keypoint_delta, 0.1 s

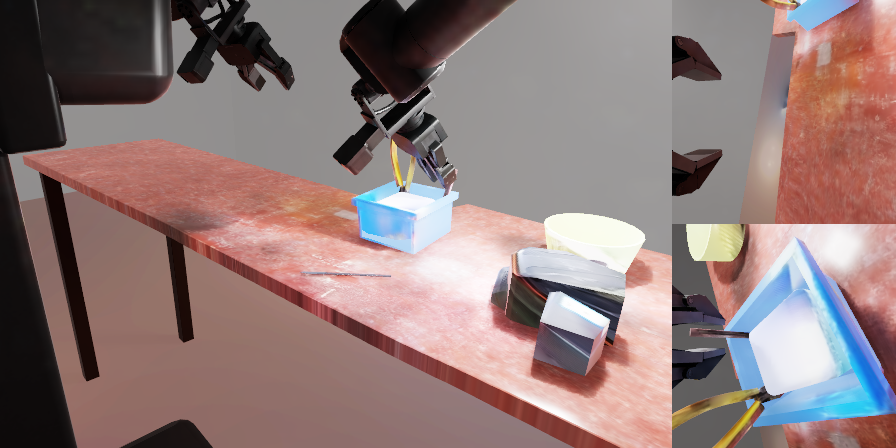R 179 235 829, 53 78 33, -43 -9 90, 25. L -117 106 1000, 48 74 47, -77 11 62, 71. Camera 337, 0 37 93, 100 0 0

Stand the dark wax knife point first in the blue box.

R494491497503500495499499503 L500500500496501502503500497
